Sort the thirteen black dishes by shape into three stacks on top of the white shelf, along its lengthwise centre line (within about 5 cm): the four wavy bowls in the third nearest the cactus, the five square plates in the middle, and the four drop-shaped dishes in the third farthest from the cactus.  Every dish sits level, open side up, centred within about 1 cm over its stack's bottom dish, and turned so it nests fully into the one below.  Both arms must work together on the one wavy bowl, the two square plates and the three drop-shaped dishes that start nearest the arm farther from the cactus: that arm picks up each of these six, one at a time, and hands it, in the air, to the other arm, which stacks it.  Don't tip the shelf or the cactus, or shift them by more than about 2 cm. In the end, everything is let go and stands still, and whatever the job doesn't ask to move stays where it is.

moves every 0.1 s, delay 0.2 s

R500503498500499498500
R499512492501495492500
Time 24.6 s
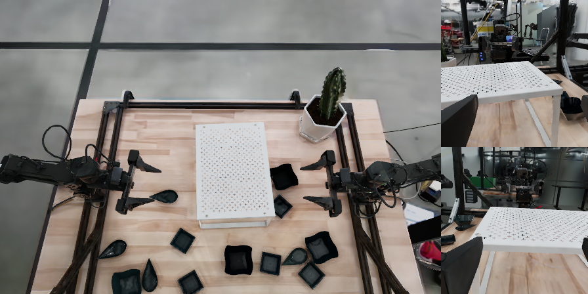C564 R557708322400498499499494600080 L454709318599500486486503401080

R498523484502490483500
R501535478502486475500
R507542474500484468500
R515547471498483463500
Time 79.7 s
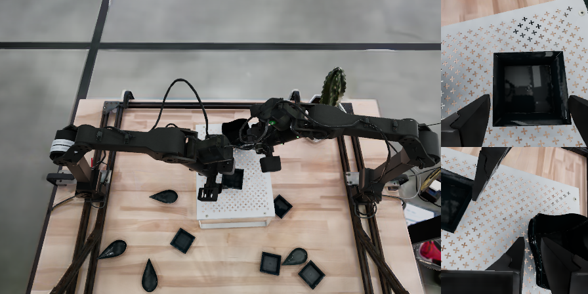C564 R515699348433573510484472595012 L505708325553585498486507401060

R506501492493502508540 L503499509499498500490
R505501492493502508540 L503499508499498500490
R504501493493503508529 L503499507499498501490
R503501495494502507517 L502499506499498501490
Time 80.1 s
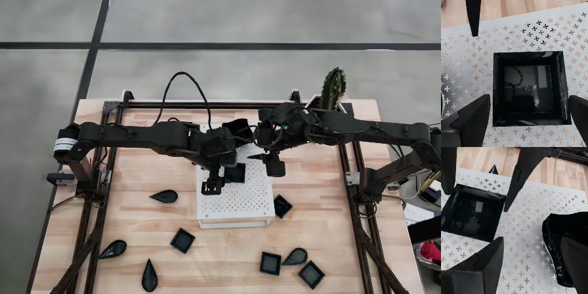C564 R518699344425566505490481598051 L506707329554584498489505401060

R503501495495502506506 L502499506
R503501495496501505500 L502499506499498500490
R503501496496501504500 L502499505
R502502496497501504500 L501499504
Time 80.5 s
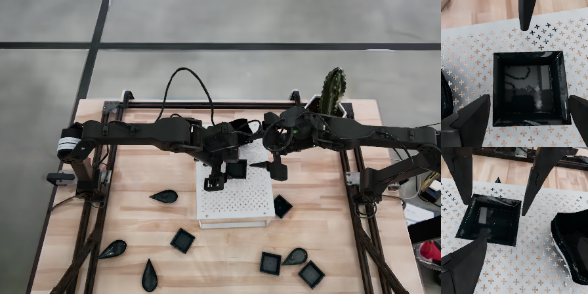C564 R519700342419559503495488599073 L507707331553585499492504400060

R502502496497501504500 L502499504499499500490
R502501496497501504500 L502500505
R502500498 L501500503
R502500498498501502500 L501499502
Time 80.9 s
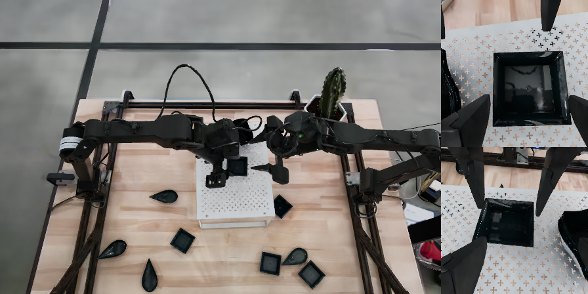C564 R520701340416554502497492600073 L508707333553585499493503400060

R502501497498501502500 L501499503499499500490
R502502496497501503500 L502500505
R501500498 L501500503
R502501497498501502500 L501499502499499500490
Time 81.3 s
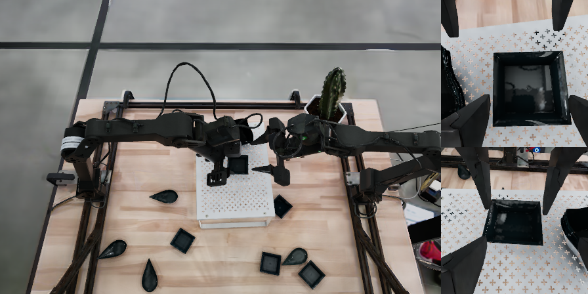C564 R521701339414552501499495600073 L509706334553585499494502400060

R502501497498501502500 L501499503
R502501498 L501499503
R501499498499500502500 L501500503
R502500497498501503500 L501499503500499500490
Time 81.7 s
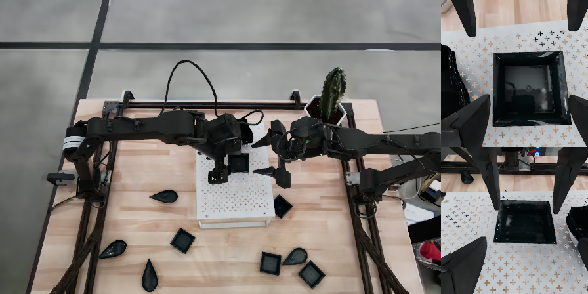C564 R521701338413549500500498600073 L509706336553585499495501400060

R501501498 L501499502
hold
hold
hold
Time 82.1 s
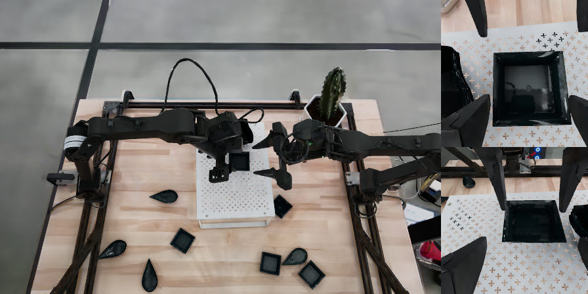C564 R522702337412547500501501600073 L510706336553585499496501400060

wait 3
R496501501
R491503502501500501500
R489504503
R489504502
R490504501
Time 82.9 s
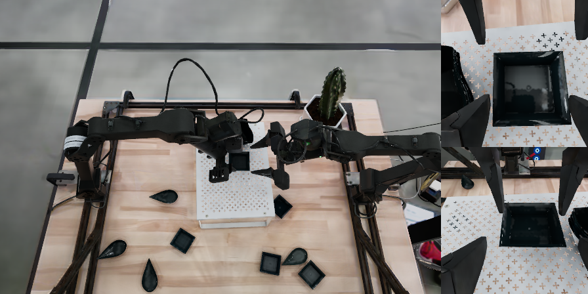C564 R520702337411546501501500600073 L510706336553585499496501400060

R490504500
R491504501
R492504501
R496503501500501500478
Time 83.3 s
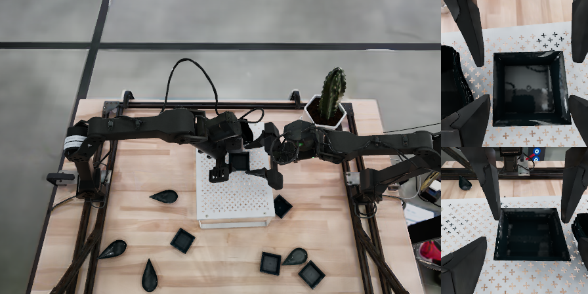C564 R516704338411546501501499600073 L510706336553585499496501400060

R499502500500501500478
R500501500500500500486
R500501500500500500492
R500500500500500500492
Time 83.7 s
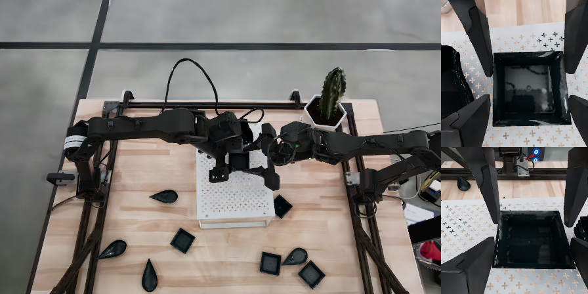C564 R514705338411546501501499600060 L510706336553585499496501400060

R500501500500500500492
L500499500499500499514
L499499500500500500514
L499498500500500500510
L498497500
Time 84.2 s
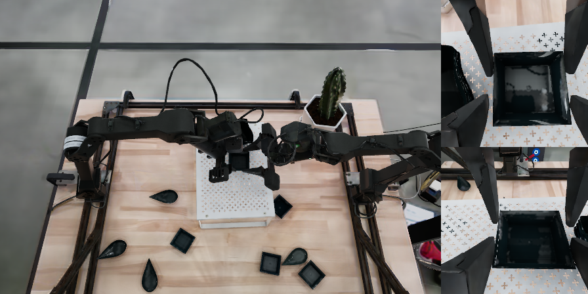C564 R514705338411546501501499600060 L510706337553585499496501400067

R500505499 L495494500
R500510499 L493490500
R500514499 L491489500
R500513499500500499490 L490490499
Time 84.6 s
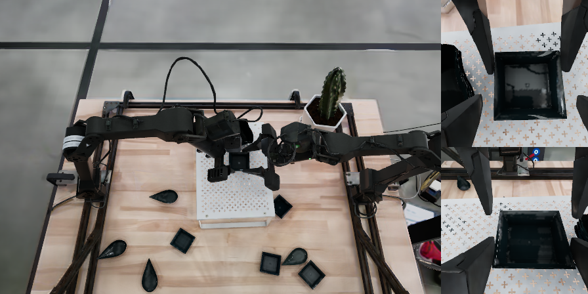C564 R514706338411546501501499600060 L508704336553585499496501400072

R500513499 L489494496501499500500
R500513499 L487498494
R500513500 L487501493
R500511500499499499490 L488502494
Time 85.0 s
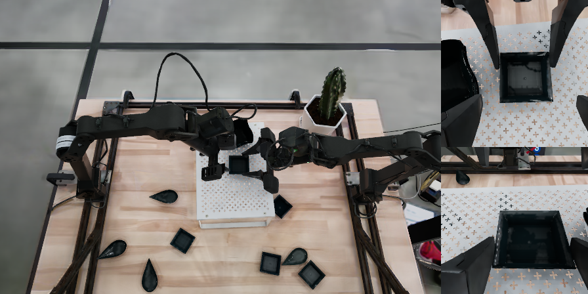C564 R514711337411546501501499600060 L504700335553585499497502400072

R500509500 L488503493501500499500
R500508500 L488504492
R500504500500500500514 L488505492
R500500500500500501513 L489505492
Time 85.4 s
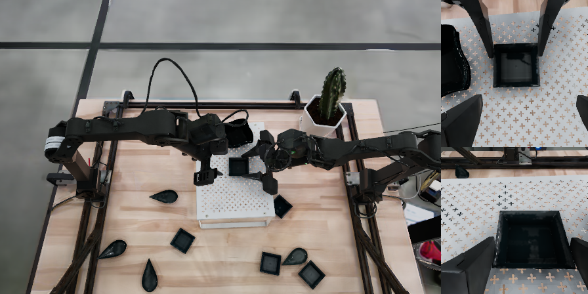C564 R514715337412547500500500600060 L499701333554584500497503400072

R501497500500500501509 L489505493500501500500
R501497500 L489506492
R504493500 L489507492
R505488500 L489506492
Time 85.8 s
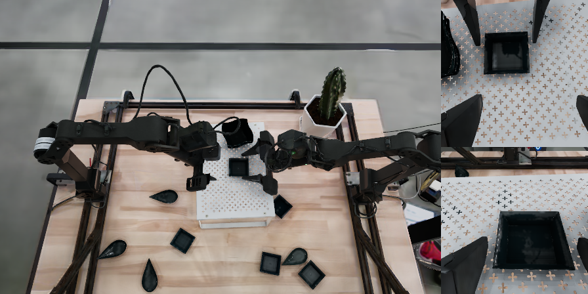C564 R515716337411547501500500600072 L495703330554584500496503400072

R507487499501499499500 L489506492500501500500
R507488500 L489507492
R510491499501499500500 L489507492
R512493498501498500500 L489506492500501500500
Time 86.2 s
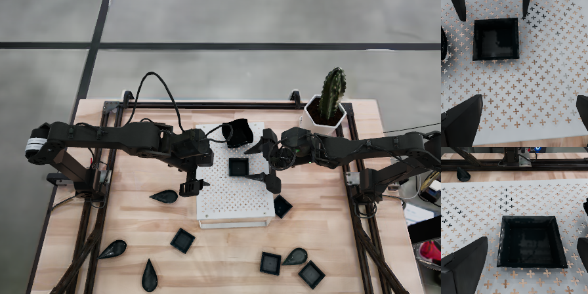C564 R517712337412547500500499600072 L491705326554584500495503400072

R513497497 L490507492
R513498497501499499500 L490508492
R514501497 L490507493500501501500
R514501497 L489508493
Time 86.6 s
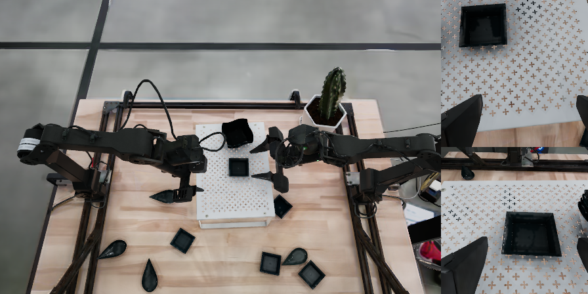C564 R521709337412547499498498600072 L486708323554584500494503400072

R514503497501499500500 L490508492500502500500
R514503497 L490508492
R514504497501499499500 L490508492500502500500
R513504497 L490508492
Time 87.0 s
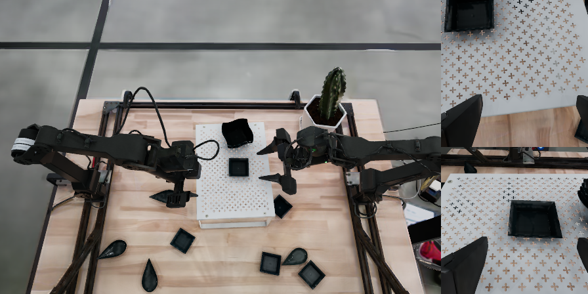C564 R527710335412548499498497600072 L482710320554584499492504400072

R513505497500499499500 L491509492500502500500
R513505497500498500500 L491509492
R512506497 L491509492500502501500
R512507497501498499500 L491509492500503501500
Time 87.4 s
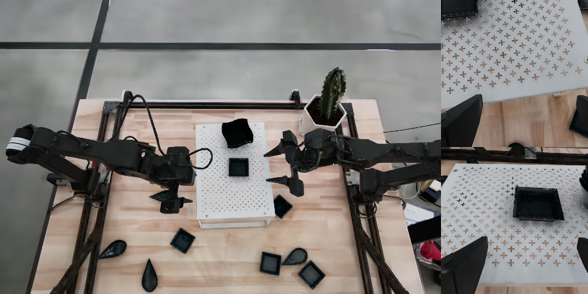C564 R532711334413549498496497600072 L478713317554584498490504401072

R512506496 L491509492
R512507496501498499500 L491510492499502500500
R511509497500497498500 L492510492499503500500
R510509497501497498500 L492510492500503500500
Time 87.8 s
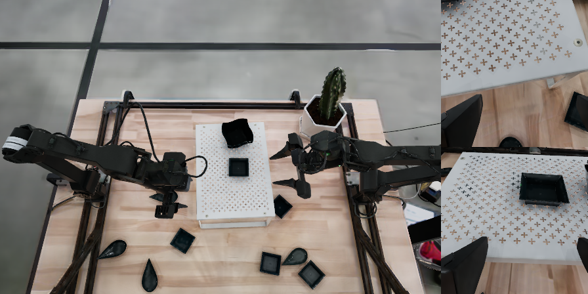C564 R537714333413549497494496600072 L475717314553585496487504401072

R510510496501496499500 L492509491500503500500
R510511496501496499500 L492510492500503500500
R509511497501496498500 L493511492500504500500
R508511496501495497500 L493511492499504501500
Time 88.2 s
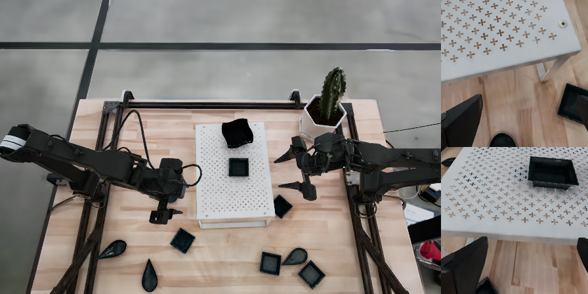C564 R541718332414551493490495599072 L472720310553585494483504402072

R508512497501494497500 L493511492499504501500
R508513497501494497500 L493511492500504500500
R507512497501494497500 L494511492500504500500
R506512496501494497500 L494512492500504500500
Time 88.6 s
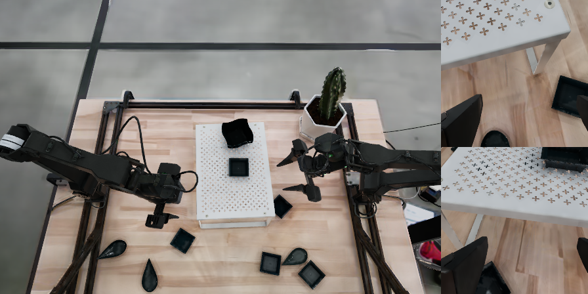C564 R544722330417555488482495598072 L469724308552585491478503402072

R506513496501493497500 L494511492500504500500
R506513497501493497500 L494511492500504501500
R506513497501492496500 L494511492499504501500
R506513496501492496500 L494512492499505500500
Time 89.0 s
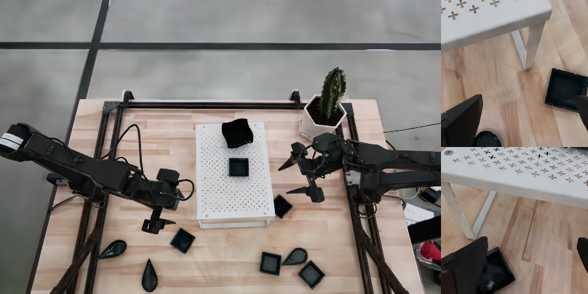C564 R547727329421558482473494596072 L467729304552585488473503404072

R506513496502492496500 L494513492499505500500
R505513497502491496500 L495512492500505500500
R505513497501491496500 L495512492500505501500
R505512497501492496500 L495511492500505501500
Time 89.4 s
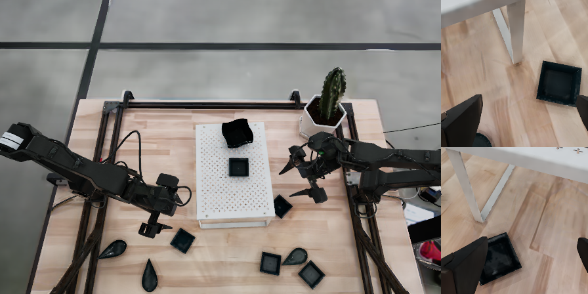C564 R549732327427563474463495593072 L464733301551585484467502406072

R505511497502492496500 L496511493499505501500
R504510497502492496500 L496511493499504500500
R503509498501493497500 L496509494500504500500
R503508498501494498500 L497508495500503500500
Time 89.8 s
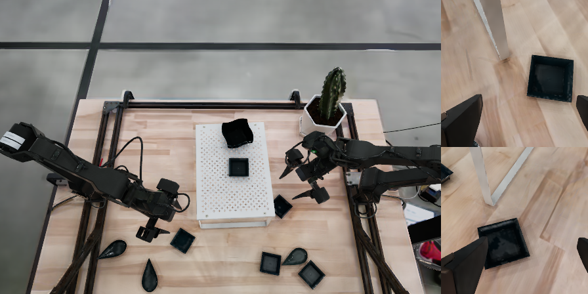C564 R551737326434567467452495587072 L463737298549585480461501408072

R503507498501495498500 L497508495500503500500
R503507498501495498500 L497508496
R502506499501495498500 L497507496500503501500
R502506499501495498500 L498506496
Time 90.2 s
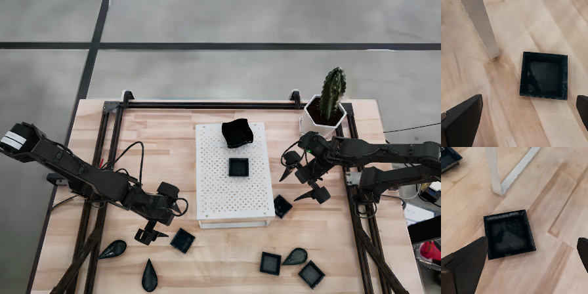C564 R553740325439570463445496583072 L462740296549585478457501410072

R502504499500496498500 L498505497500502501500
R502504499500496498500 L498505497499502500500
R502504498501496498500 L498505498499502500500
R502504498501496499500 L497505498
